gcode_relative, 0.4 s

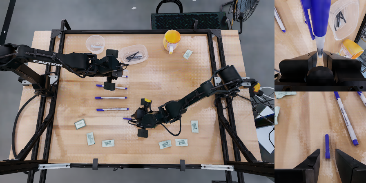R -145 11 32, 7 76 -64, 100 -10 0, 20. L 69 72 137, 35 -53 -78, 88 -10 46, 8. Camera -309 -17 972, 31 1 -95, 1 -100 -1

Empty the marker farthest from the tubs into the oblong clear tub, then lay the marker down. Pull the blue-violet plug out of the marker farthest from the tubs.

T1 G91 G1 X0.0 Y0.0 Z0.0 A0.0 B0.0 C0.0 S20.9
T2 G91 G1 X-53.3 Y22.0 Z13.2 A-14.2 B21.7 C-1.7 S0.0
